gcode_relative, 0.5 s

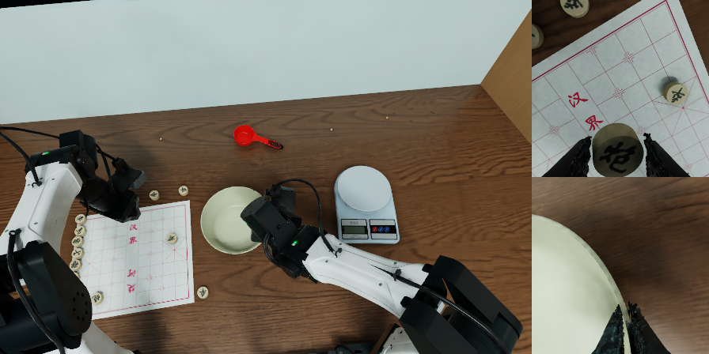R 321 -39 98, 66 10 -74, -13 -96 -25, 6. L 362 288 121, 9 -14 -99, -46 -88 9, 26. Camera 23 -15 813, 50 -3 -87, -10 -99 -2

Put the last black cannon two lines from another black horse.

T1 G91 G1 X0.0 Y0.0 Z0.0 A0.0 B0.0 C0.0 S0.0
T2 G91 G1 X7.2 Y52.8 Z-22.7 A1.8 B0.4 C-0.2 S24.0
